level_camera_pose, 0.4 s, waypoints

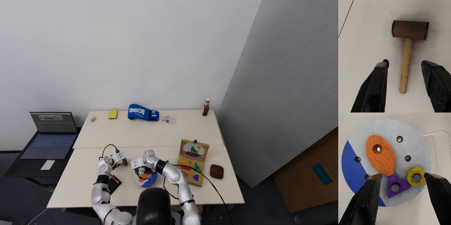R -152 895 362, -28 96 -5, -31 -4 95, 49. L -351 950 429, 10 90 43, 56 30 -77, 36. Camera 1023, 0 73 69, 100 0 0
R462724341472596495469496595049 L412737357510590543556530423036

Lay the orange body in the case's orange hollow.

R461724335485599493444497583056 L412737357511590543556530423036
